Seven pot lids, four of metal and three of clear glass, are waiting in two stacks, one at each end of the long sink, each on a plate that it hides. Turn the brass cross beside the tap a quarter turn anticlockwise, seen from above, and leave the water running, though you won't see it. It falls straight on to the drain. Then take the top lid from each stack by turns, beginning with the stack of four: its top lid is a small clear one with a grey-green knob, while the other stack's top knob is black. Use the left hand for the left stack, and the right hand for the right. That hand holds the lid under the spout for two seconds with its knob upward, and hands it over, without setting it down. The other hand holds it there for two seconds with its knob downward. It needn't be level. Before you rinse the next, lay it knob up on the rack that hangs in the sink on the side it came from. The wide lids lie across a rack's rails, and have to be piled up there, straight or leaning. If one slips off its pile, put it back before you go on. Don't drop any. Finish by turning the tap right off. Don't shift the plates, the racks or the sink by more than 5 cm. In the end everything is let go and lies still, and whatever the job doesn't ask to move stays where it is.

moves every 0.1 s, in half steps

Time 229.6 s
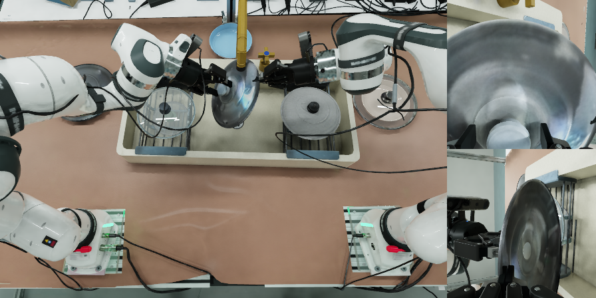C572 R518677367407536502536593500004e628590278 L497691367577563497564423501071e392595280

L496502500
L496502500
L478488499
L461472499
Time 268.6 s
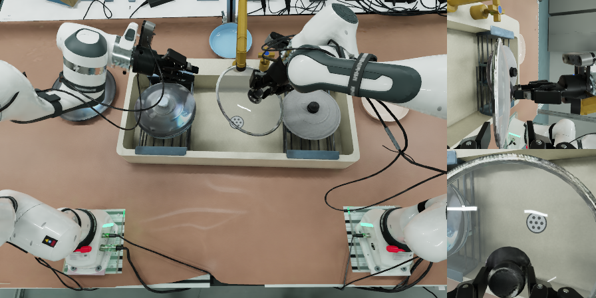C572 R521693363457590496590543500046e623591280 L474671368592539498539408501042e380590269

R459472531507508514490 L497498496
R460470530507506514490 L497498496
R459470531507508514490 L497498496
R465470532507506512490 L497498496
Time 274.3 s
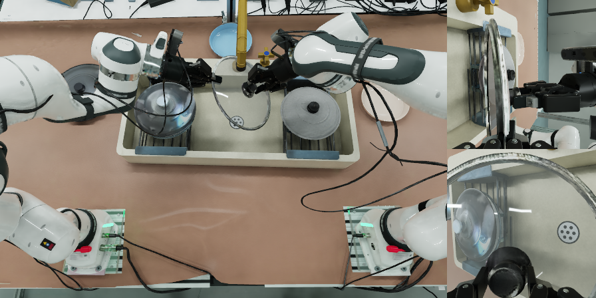C572 R516690367437577499577563499046e623592281 L493678368592539498539408500005e387593277

R499498497498498499528 L497506496
R499496497498498499528 L497506496
R499496497498498499528 L497506496
R503502499501500498521 L501500494
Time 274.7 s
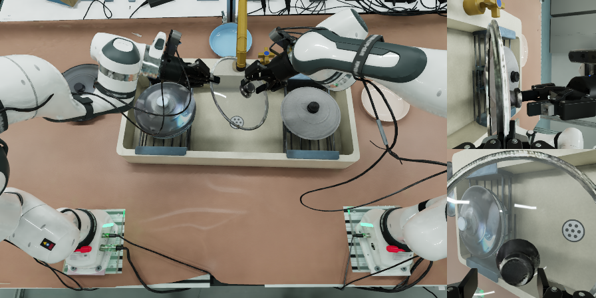C572 R514687366436576497576564500070e623592281 L491681369591541499541409501005e388593277

R511514501500502496508 L510490489
R521528499500504496500 L516472485501502494496
R527538499499504493500 L518460484502502492495
R526536501499502493500 L518456486502502492495
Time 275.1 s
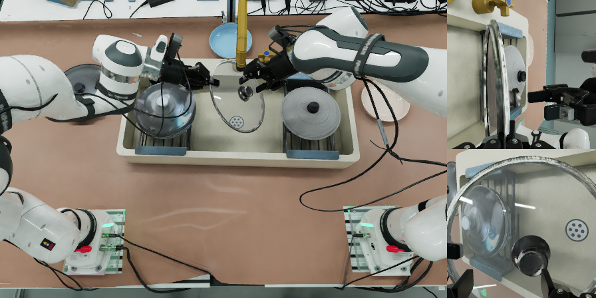C572 R514687366436576497576564500074e623592281 L491683368591542498542409501005e388593278

R521528503 L513460491502502492495
R513516506 L508468497501500494495
R506508507 L501482503
R502502505 L500494504
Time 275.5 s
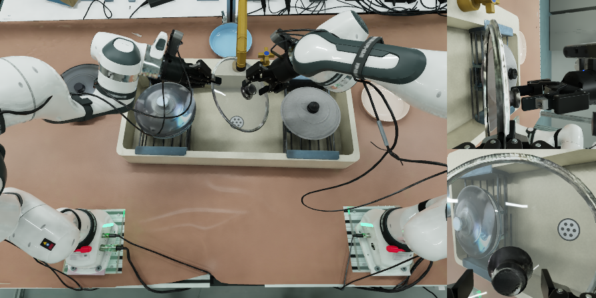C572 R516690366437578497578563499074e623592281 L493678367592540498540408499005e387593276

R514482504 L498504504
R530464503 L498508504
R543444503 L496508503
R553428496 L497508501
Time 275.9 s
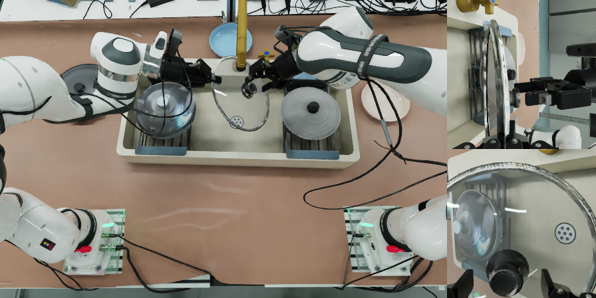C572 R519687368438578499578562500074e624591280 L493677367592539498539408500005e387592276

R558422490 L476494489498506508495
R560422484 L457478473499514515495
R560426482 L438464458500522522495
R560430482 L426446450503526526495
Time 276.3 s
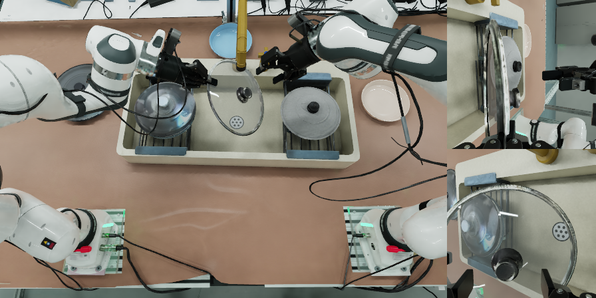C572 R527676369437578499578563500074e629589274 L488676364589545492545411498005e385592274

R558432481 L425436444506528529495
R557432483 L426434441509530533495
R542452482 L434436438512532536495
R527470484 L442440440513534537495
